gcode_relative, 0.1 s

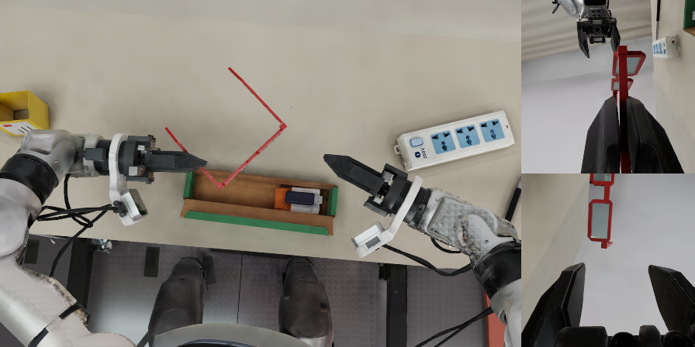R 292 -84 186, 36 93 -10, -18 17 97, 45. L 267 94 156, 9 -100 3, 20 -2 -98, 5. Camera 132 -12 852, 19 3 -98, 14 -99 0

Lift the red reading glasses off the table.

T1 G91 G1 X0.0 Y0.0 Z0.0 A0.0 B0.0 C0.0 S44.2
T2 G91 G1 X-1.7 Y-3.9 Z-1.1 A-1.1 B0.5 C-0.5 S0.0
